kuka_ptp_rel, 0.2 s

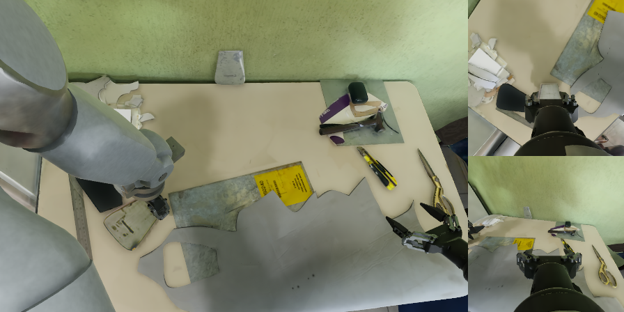R joints -121 72 72 134 21 -33 -38, 301 -343 180, 78 23 -59, 27 -96 -1, 102. L joints -47 -66 139 -106 -117 23 -3, 371 241 34, 0 0 -100, -73 -68 -1, 71. Camera 148 200 853, 39 -20 -90, -9 -98 18

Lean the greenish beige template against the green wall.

L: PTP_REL {A1 -1.12, A2 -0.15, A3 0.14, A4 -0.59, A5 -0.38, A6 0.34, A7 0.25}
L: GRIP(30.8)
